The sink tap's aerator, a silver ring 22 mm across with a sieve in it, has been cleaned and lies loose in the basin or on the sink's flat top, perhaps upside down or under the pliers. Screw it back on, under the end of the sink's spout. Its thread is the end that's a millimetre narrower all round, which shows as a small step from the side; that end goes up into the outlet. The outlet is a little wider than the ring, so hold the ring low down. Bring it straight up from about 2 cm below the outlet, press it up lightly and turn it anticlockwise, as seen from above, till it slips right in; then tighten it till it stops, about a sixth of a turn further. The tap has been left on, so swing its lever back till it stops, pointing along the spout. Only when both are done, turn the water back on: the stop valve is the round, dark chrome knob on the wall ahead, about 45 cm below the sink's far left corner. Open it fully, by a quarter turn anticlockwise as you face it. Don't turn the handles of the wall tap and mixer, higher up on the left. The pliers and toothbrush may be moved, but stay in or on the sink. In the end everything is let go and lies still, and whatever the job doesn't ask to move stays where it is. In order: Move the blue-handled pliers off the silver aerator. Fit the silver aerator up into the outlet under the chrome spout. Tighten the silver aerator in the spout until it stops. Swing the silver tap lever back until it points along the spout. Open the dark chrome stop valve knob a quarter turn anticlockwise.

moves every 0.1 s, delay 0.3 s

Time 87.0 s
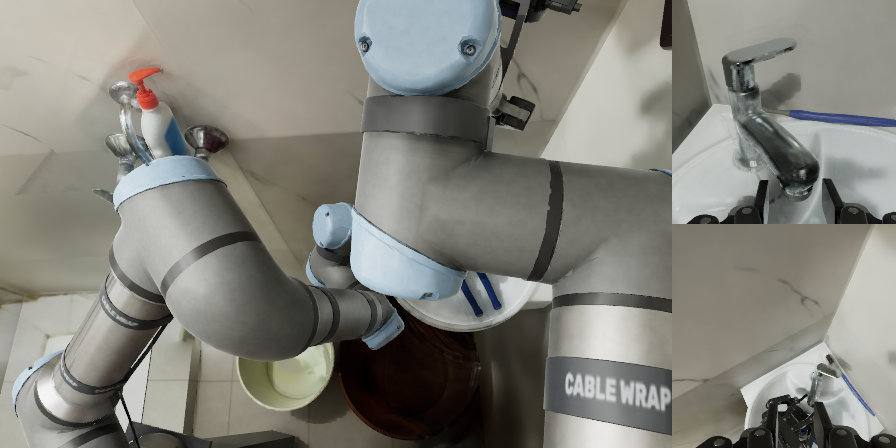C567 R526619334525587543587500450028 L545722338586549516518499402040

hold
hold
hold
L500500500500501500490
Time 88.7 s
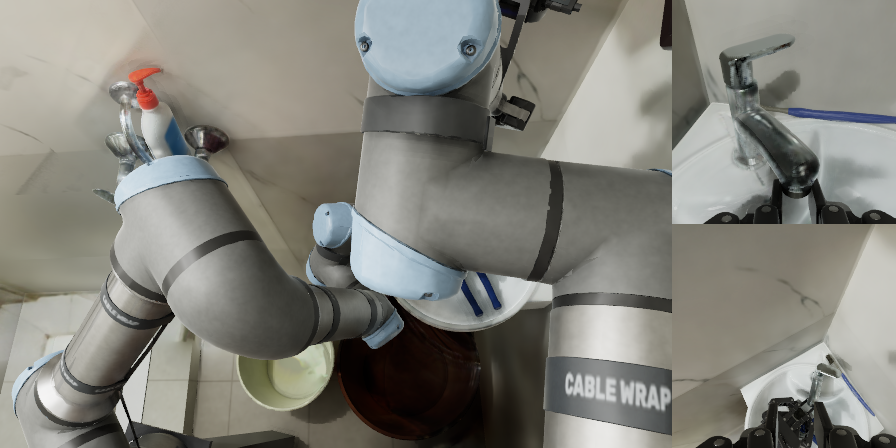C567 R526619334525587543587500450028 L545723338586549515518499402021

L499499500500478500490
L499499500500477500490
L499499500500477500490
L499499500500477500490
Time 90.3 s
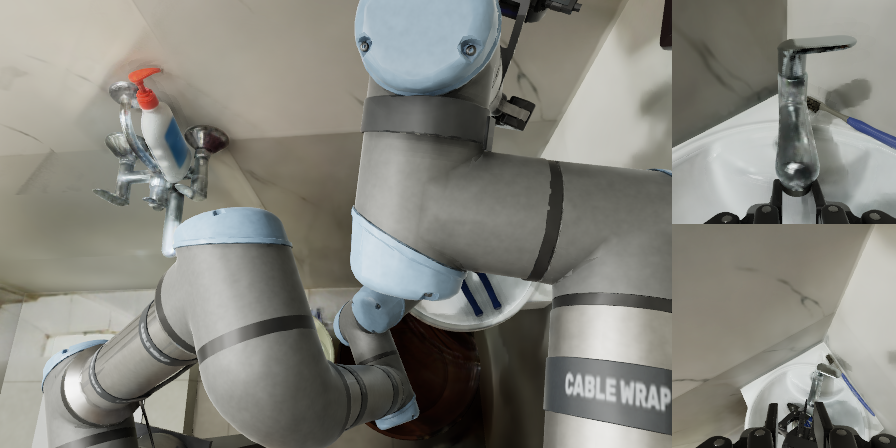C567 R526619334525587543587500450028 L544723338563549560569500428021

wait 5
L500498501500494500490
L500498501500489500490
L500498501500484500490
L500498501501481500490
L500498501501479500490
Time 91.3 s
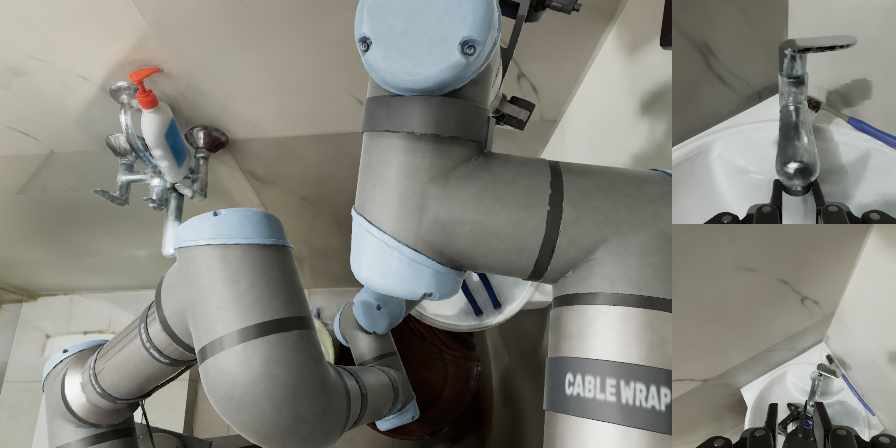C567 R526619334525587543587500450028 L544723338562549561570500429021

L500498501501478500490
L500498501501478500490
L500498501500478499490
L500498501500478499490
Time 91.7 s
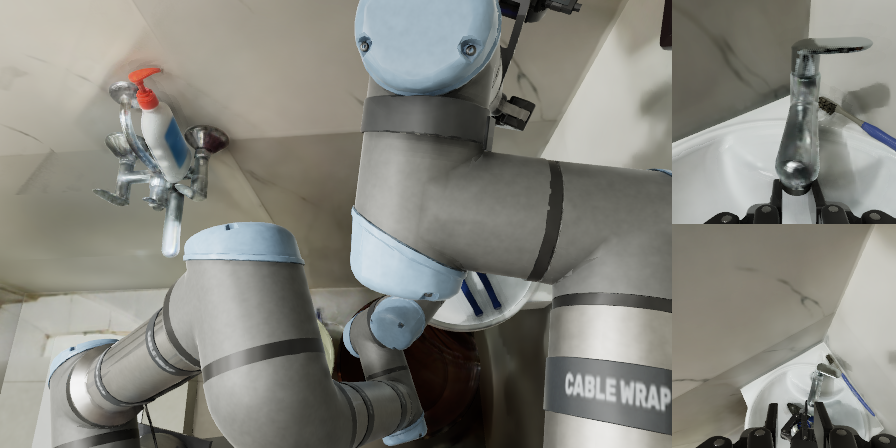C567 R526619334525587543587500450028 L544723338552549570580500440021

L500498501500478499490
L500498501500483500490
L500498501501488500490
L500498501501493500490
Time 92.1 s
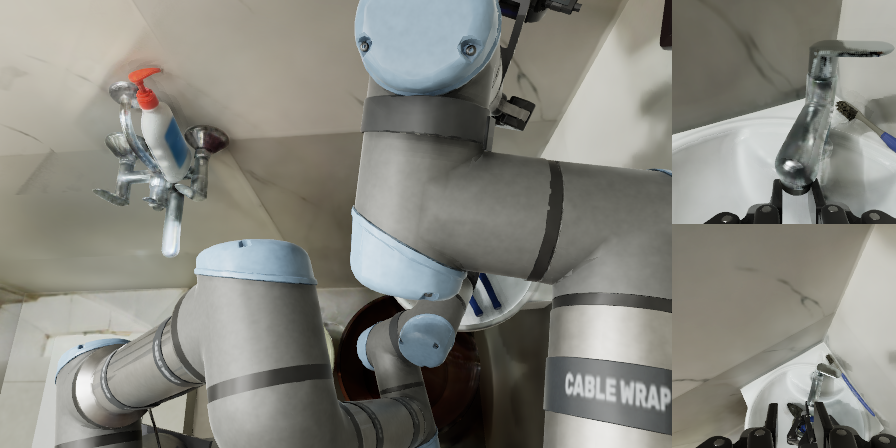C567 R526619334525587543587500450028 L544723338538549578590500456021

L500498501501497500490
L500498501
L500498501
L500498501
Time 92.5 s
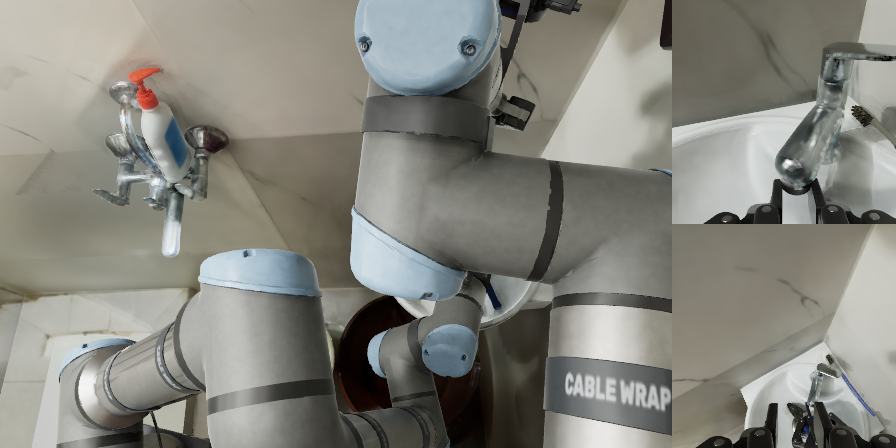C567 R526619334525587543587500450028 L544723338529549582594500467021

L500498501
L500498501
L500498501
L500498501
L500498501
L500498501
L500500501500499500540
L500501501500499500540
L500501501500499500540
L500501501500499500540
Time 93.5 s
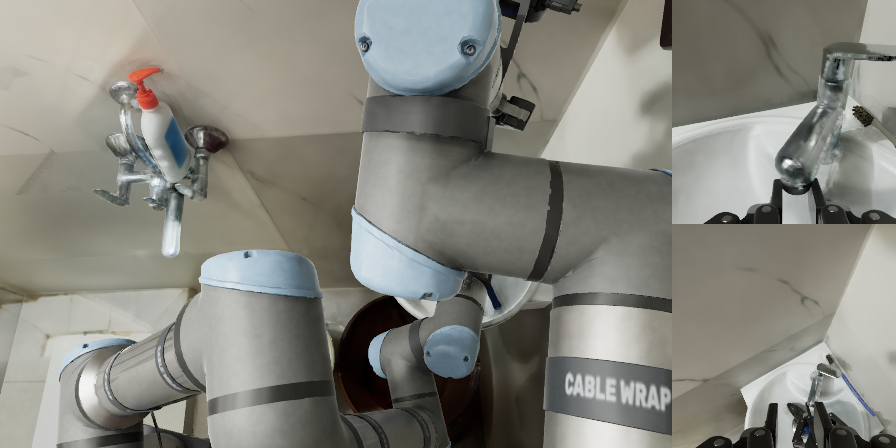C567 R526619334525587543587500450028 L544723338529549583594500467021

L500503500499500500540
L500504499499499500540
L500497498500500500527
L499491496501501499524
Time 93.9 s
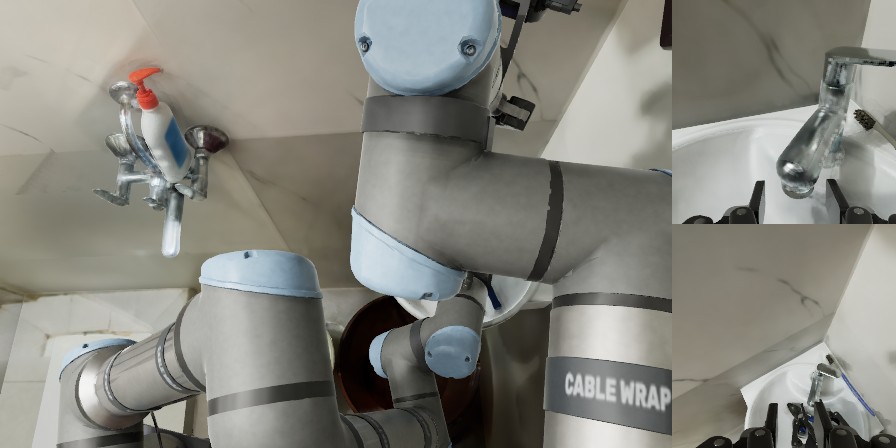C567 R526619334525587543587500450028 L544722338528548583595500468052

L499488496502501499514
L500482496503502499500
L500478496504502499500
L501476497505503499500
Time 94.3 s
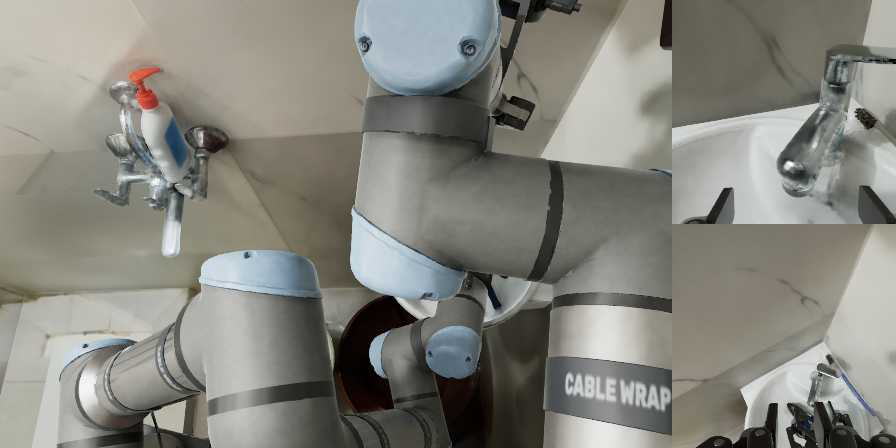C567 R526619334525587543587500450028 L544722338528548583595500469084

L501480497504502499500
L504480500504502499500
L506481502503502498500
L508479504504502498500
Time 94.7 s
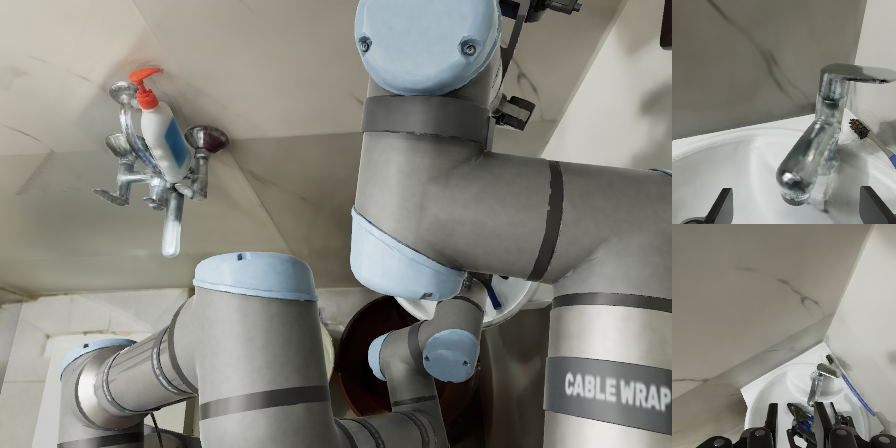C567 R526619334525587543587500450028 L544718337529546584594500467085

L509480505503502498500
L511480507503502498500
L513481508503502499500
L515482510503502499500
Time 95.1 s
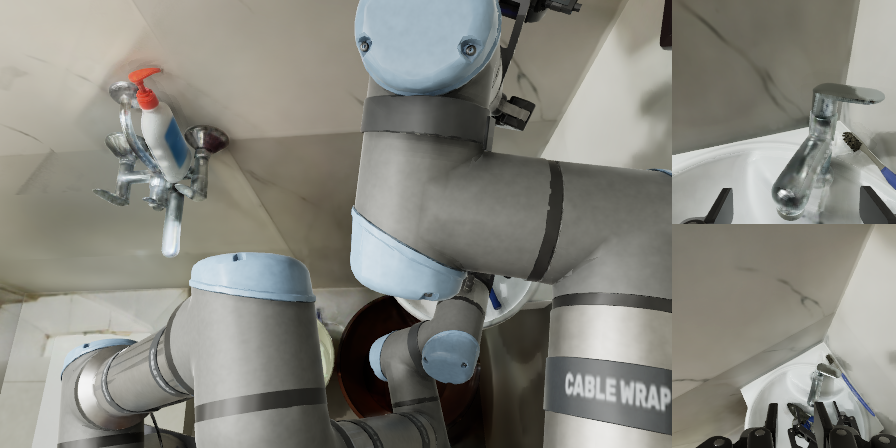C567 R526619334525587543587500450028 L545714337531543585594500466085

L516482510503502499500
L515484510503502499500
L513488509503502499500
L512493508503501499500
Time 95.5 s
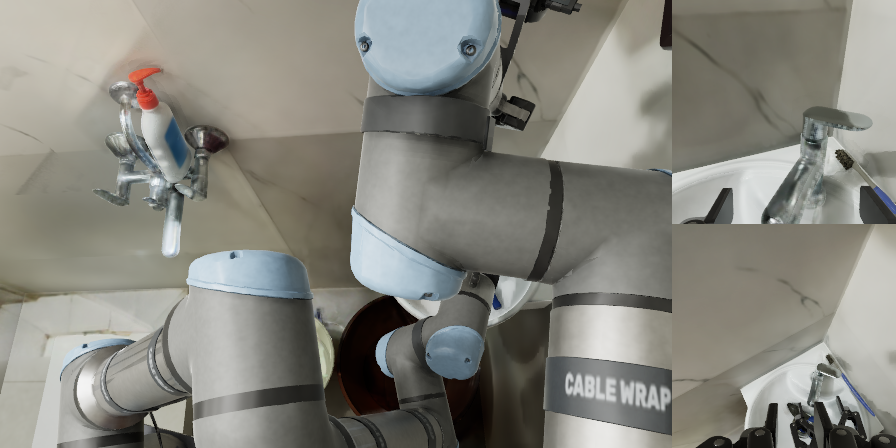C567 R526619334525587543587500450028 L548710339533541585593500464085

L510495507
L509497506
L508498506502501500500
L507498505
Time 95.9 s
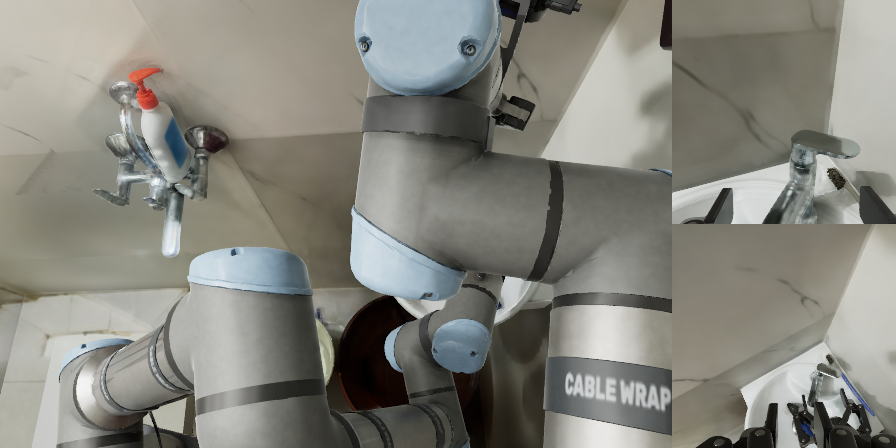C567 R526619334525587543587500450028 L551706341534538586593500463085

L507499505
L506499504
L505499503
L505499503501501499500
